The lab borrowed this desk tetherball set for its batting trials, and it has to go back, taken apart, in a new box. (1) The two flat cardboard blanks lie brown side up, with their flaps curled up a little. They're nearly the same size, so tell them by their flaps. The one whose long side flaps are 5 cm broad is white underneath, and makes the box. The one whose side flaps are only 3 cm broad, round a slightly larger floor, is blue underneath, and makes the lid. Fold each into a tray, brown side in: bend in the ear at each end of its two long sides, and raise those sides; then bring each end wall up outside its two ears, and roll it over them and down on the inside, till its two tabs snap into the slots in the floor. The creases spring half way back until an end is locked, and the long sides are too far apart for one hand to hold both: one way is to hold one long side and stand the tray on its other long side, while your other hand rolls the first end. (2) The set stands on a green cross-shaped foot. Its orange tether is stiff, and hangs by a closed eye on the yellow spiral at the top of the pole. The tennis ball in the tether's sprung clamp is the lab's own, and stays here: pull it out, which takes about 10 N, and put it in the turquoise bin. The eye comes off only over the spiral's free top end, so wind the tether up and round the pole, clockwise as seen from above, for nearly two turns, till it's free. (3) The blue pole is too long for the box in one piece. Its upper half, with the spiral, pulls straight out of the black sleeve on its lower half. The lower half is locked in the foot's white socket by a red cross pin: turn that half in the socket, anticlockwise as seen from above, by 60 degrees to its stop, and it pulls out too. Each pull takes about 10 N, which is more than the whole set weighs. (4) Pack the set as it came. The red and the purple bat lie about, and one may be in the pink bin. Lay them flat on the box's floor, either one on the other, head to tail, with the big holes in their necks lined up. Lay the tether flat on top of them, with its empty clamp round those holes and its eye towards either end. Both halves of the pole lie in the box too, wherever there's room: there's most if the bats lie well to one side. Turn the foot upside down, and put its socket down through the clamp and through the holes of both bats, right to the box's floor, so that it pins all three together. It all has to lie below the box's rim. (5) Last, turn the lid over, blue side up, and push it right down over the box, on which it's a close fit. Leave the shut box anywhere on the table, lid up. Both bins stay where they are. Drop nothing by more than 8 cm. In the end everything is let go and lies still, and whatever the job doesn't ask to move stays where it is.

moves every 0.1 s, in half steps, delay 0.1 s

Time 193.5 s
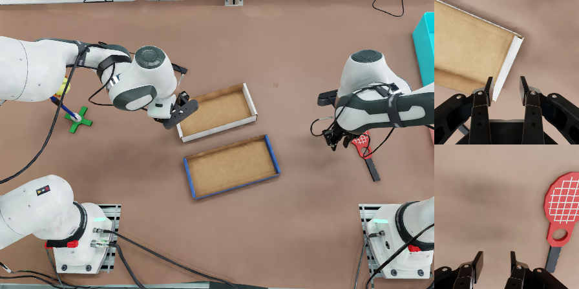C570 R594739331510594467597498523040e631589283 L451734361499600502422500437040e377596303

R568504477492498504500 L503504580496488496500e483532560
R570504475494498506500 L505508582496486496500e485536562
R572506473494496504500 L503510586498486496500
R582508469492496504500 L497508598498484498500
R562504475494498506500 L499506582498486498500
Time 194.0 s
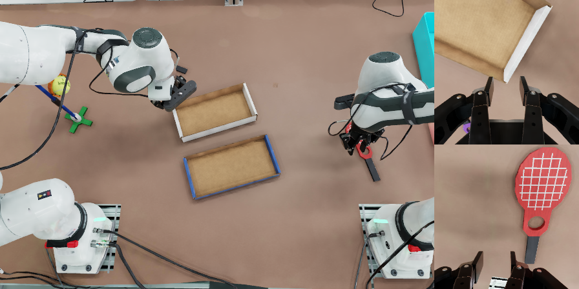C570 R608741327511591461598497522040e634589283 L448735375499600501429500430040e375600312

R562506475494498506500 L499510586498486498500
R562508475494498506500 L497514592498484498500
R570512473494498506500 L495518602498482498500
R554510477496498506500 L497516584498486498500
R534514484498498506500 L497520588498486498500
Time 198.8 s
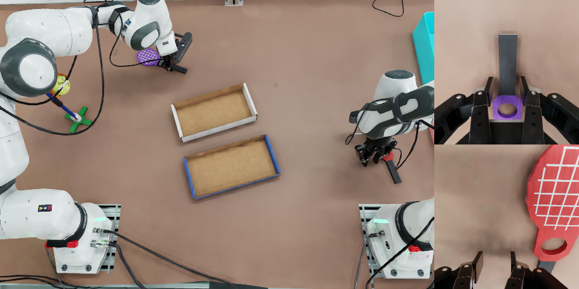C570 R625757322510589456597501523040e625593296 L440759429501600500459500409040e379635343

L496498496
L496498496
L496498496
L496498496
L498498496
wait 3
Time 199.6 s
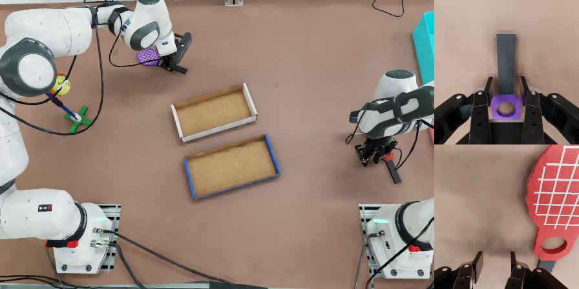C570 R625757321509589456597501522040e625593296 L440759428500600500459500409040e379635343

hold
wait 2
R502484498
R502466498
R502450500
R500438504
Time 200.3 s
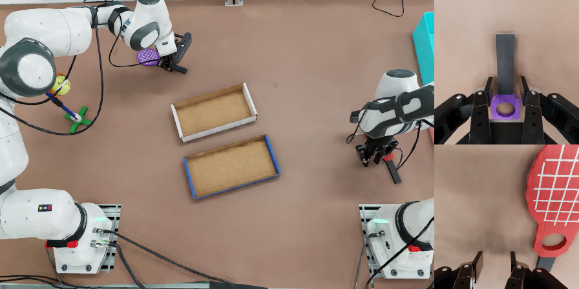C570 R625755321509588454598501522040e627592294 L440759428500600500459500409040e379635342

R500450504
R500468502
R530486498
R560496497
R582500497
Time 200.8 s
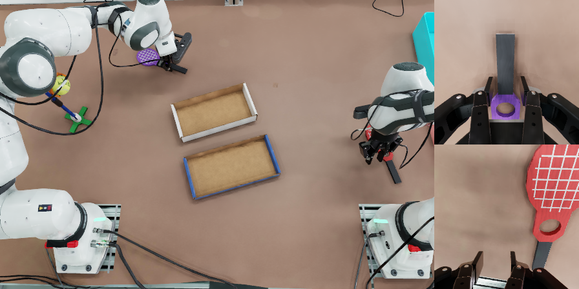C570 R625748321508589455598503522040e635589287 L440759428500600500459500409040e379635342

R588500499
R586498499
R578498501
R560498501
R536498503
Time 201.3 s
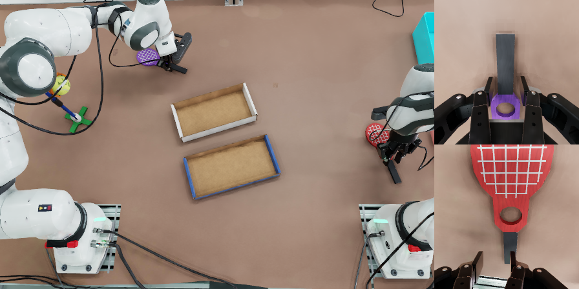C570 R640748319509588454598501520040e639589285 L440759428500600500459500409040e379635342

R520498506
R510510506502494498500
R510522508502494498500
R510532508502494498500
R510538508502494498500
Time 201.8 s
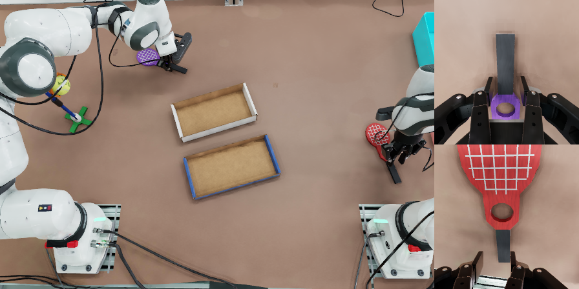C570 R642749319508589455598501519040e641589285 L440759428500600500459500409040e379635342

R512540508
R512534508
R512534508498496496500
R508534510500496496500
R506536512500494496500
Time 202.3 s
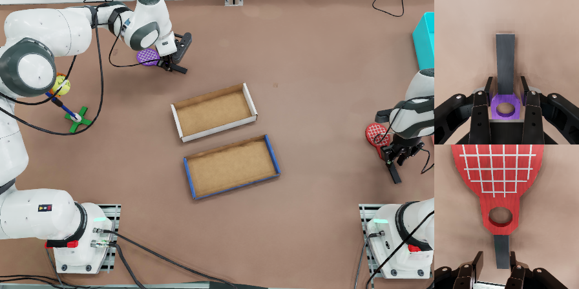C570 R642752318507589455598502520040e638590288 L440759428500600500459500409040e379635342

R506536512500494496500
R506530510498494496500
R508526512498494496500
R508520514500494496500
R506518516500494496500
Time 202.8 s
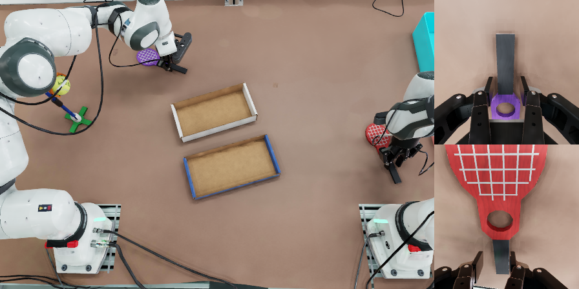C570 R642755318507589455598502520040e635591292 L440759428500600500459500409040e379635342

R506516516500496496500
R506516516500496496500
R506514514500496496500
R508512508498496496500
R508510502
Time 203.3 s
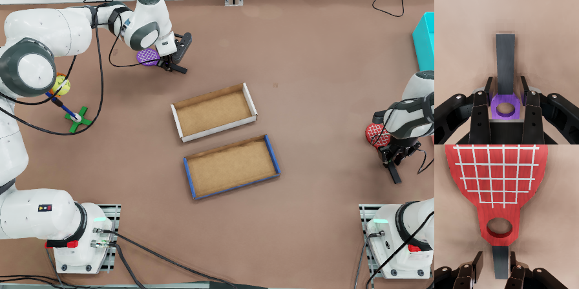C570 R642756320508589456598501521040e633591294 L440759428500600500459500409040e379635342

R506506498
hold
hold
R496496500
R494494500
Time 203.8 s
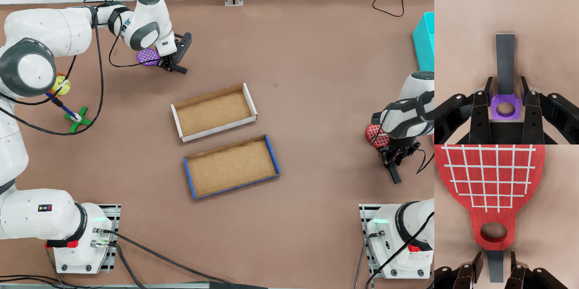C570 R644757320511589455597500522040e631592297 L440759428500600500459500409040e379635342

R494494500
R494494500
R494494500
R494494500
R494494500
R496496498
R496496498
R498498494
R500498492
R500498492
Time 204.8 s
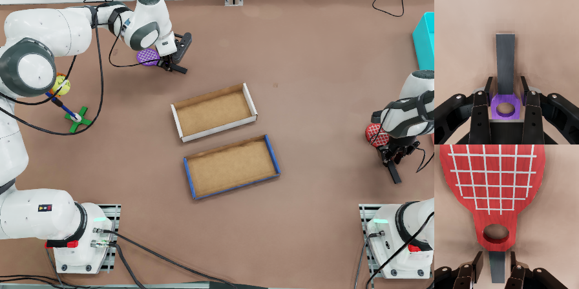C570 R643757321510589456597500522040e631592296 L440759428500600500459500409040e379635342

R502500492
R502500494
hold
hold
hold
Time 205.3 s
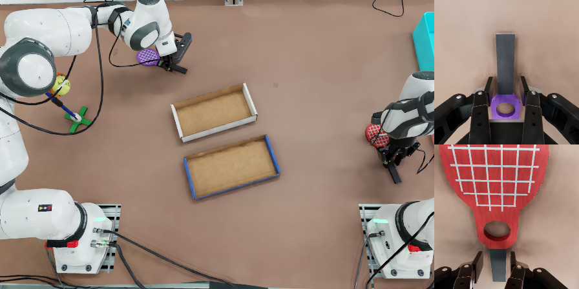C570 R643757320510589455598501522040e631592296 L440759428500600500459500409040e379635342

hold
hold
R500498502500500500460 L500500502500500500460
R502500502500500500460 L500500502500500500460
R502500502500500500462 L500500502500500500463
R502500502500500498477 L500500500500500500478
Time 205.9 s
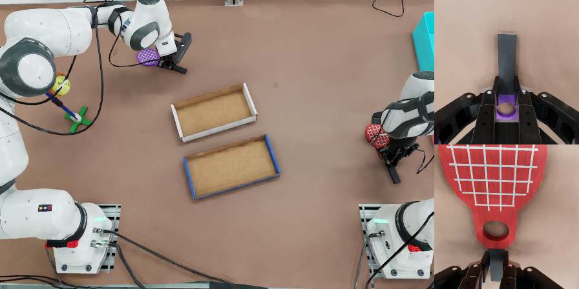C570 R643757320509589455598501522022e632592296 L440759428500600500459500409022e379635342

R502500502500500498478 L500500500500500500478
R502500502500500498478 L500500500500500500479
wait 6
L500470500
L500440500
L498412498
L492420494
R502476508 L496396478496498504490
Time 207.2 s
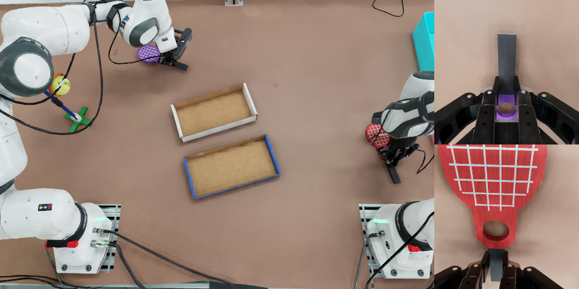C570 R643757320509589455598500521022e632592295 L442753431502600502459503409022e378633342

R502452514 L505378464496496504490
R494438526500502502490 L527394442494488504490
R483432536504506504490 L539420425494480506490
R477432540504510506490 L549448409494476506490
R484452528504506504490 L533476420494482506490
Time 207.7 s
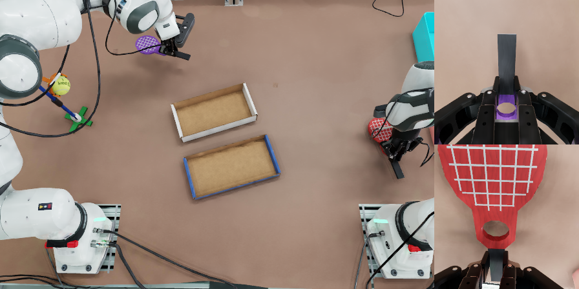C570 R643749324510588454598499520022e636590290 L447736428503600502466503406022e379625337

R477462538502512502490 L535486418494480506490e531452460
R469470550500518500490 L537488421496476504490e533454460
R459470563500524500490 L543486417498472504490
R459478553498518502490 L529484434500480504490
R451482557498520502490 L531482434500480504490
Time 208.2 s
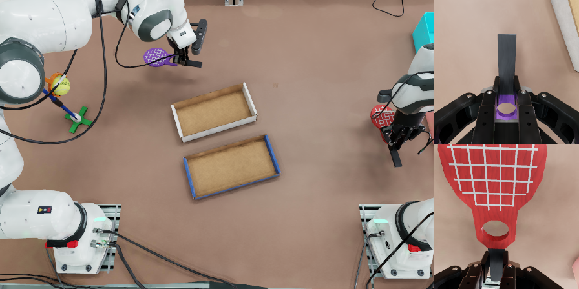C570 R639741332505589455600500510022e640589285 L459735416502600500479500402022e384621334

R445484561496522502490 L533484432500476504490
R439484569496526500490 L543486427500472504490
R451494557496520498490 L531488438500478504490
R447498559496520498490 L533488436502478504490
R439500561496524498490 L535488436502476502490
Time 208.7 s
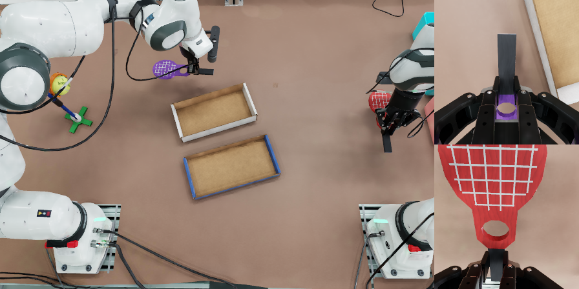C570 R631734343497590456600501496022e637589287 L470735405501600499492499400022e390618331

R431498569496528500490 L543490429502472502490
R443502557496520500490 L529490442500478502490
R439504557494522500490 L531492440500478504490
R431506557494526500490 L533492438502476502490
R421504563496530500490 L541494431502472502490
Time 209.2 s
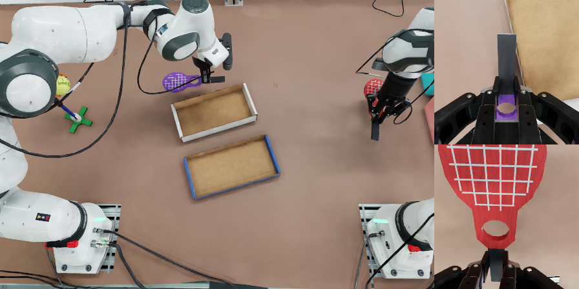C570 R623731352490590457598501480022e633591292 L480735396501600499506499400022e395617328

R435510551496522498490 L529492442502478502490
R429512551496522498490 L531492440500478504490
R421514551496526500490 L533492440500476504490
R411514557498532500490 L541494435500472502490e541478459
R429516545498524500490 L529492448502478502490e533478462
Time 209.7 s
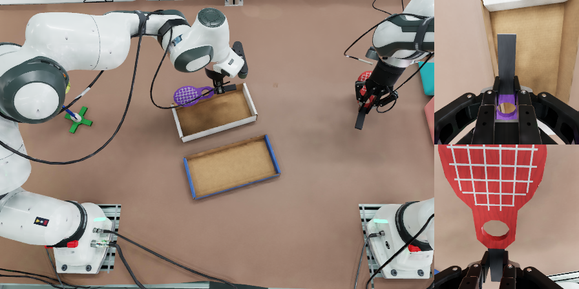C570 R611728361483589458593500464022e628592296 L491736385501600499520499402022e400617326

R425518543498524500490 L515498464502486502490
R417518545498528502490 L498502478502490502490
R407518549498530502490 L490508488502490502490
R401520553498532502490 L486518492502492502490
R397524557498534500490 L488526492
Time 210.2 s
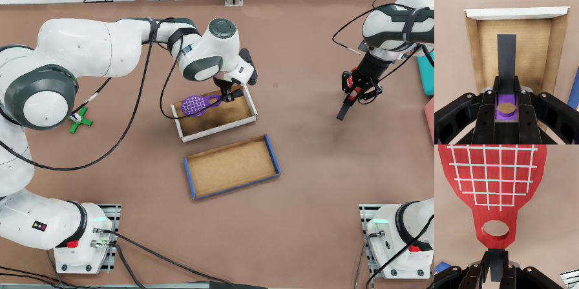C570 R599727367476589461585500447022e624594299 L496738380500600500528500404022e405618324

R401528557500534500490 L490532492
R401530559500534498490 L492536494
R399530559502536498490 L492538496
R401530559502536500490 L492538496
R399530559502536500490 L490538498
